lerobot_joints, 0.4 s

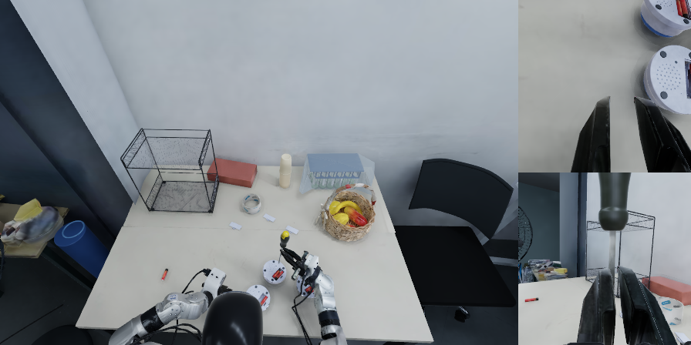R joints -29 -34 8 16 56 -19 57, 338 -108 187, 49 77 40, 84 -54 2, 4. L joints -33 73 -22 -42 -112 44 40, 246 76 90, 54 -46 -70, -49 -85 17, 17. Camera -83 -61 1000, 69 4 -72, 3 -100 -3
{"right_j1.pos": -29.0, "right_j2.pos": -34.1, "right_j3.pos": 8.1, "right_j4.pos": 16.4, "right_j5.pos": 55.9, "right_j6.pos": -18.5, "right_j7.pos": 56.5, "right_grip.pos": 5, "left_j1.pos": -33.0, "left_j2.pos": 72.7, "left_j3.pos": -21.7, "left_j4.pos": -42.2, "left_j5.pos": -111.9, "left_j6.pos": 43.9, "left_j7.pos": 40.3, "left_grip.pos": 21}

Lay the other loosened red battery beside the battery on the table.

{"right_j1.pos": -29.0, "right_j2.pos": -34.1, "right_j3.pos": 8.1, "right_j4.pos": 16.4, "right_j5.pos": 55.9, "right_j6.pos": -18.5, "right_j7.pos": 56.5, "right_grip.pos": 0, "left_j1.pos": -45.6, "left_j2.pos": 74.3, "left_j3.pos": -42.8, "left_j4.pos": -46.2, "left_j5.pos": -112.0, "left_j6.pos": 30.1, "left_j7.pos": 42.7, "left_grip.pos": 20}
